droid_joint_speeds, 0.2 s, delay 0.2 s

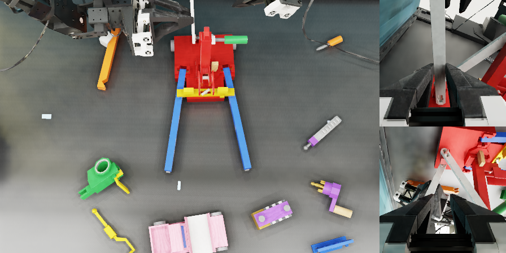R joints -39 10 11 34 57 106, 254 -71 148, -13 52 -84, -97 -24 0, 19. L joints 45 36 32 44 -75 -34, 251 16 91, 6 -100 2, -94 -5 34, 12. Camera -149 -10 780, 27 2 -96, 3 -100 -1

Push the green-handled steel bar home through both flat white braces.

[0.00, 0.00, 0.00, 0.00, 0.00, 0.00, 0.67, -0.03, 0.03, -0.04, -0.03, 0.02, 0.00, 1.00]
